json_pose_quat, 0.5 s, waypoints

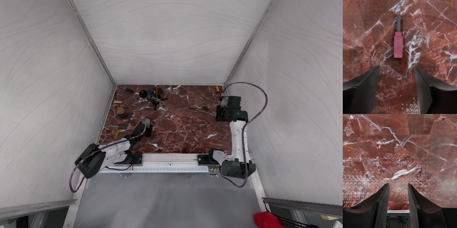R 233 -330 228, 57 0 -82, 0 -100 1, 25. L 230 175 37, 78 -28 -56, -34 -94 0, 47. Camera -178 4 964, 51 -1 -86, 0 -100 1
{"right": {"position": [0.233, -0.330, 0.228], "rotation": [0.002, 0.954, 0.002, 0.300], "gripper": 0.025}, "left": {"position": [0.230, 0.175, 0.037], "rotation": [0.080, 0.870, -0.151, 0.463], "gripper": 0.047}}

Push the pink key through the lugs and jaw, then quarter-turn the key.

{"right": {"position": [0.233, -0.330, 0.229], "rotation": [0.002, 0.954, 0.002, 0.301], "gripper": 0.026}, "left": {"position": [0.251, 0.165, 0.019], "rotation": [0.087, 0.854, -0.151, 0.489]}}
